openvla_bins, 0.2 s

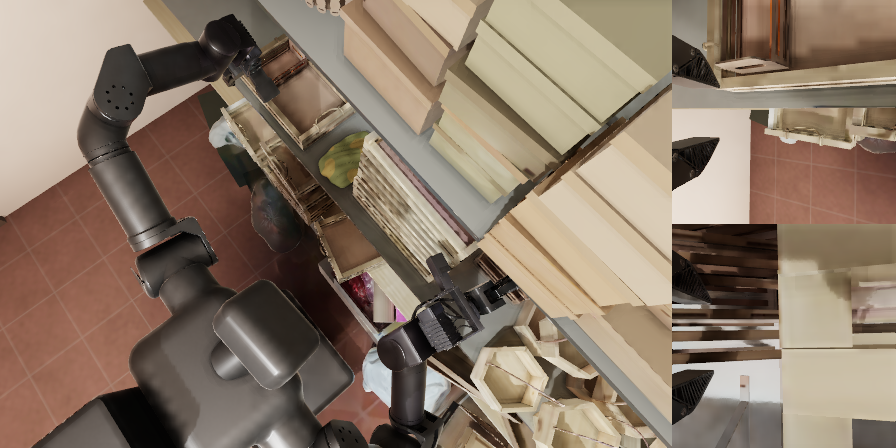R 426 93 848, 88 -45 13, 0 -28 -96, 59. L -283 -430 1163, -27 -7 96, -77 61 -18, 46. Camera 1531, 0 -28 -96

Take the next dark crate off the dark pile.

130 127 128 128 128 128 145 128 128 128 128 128 128 114
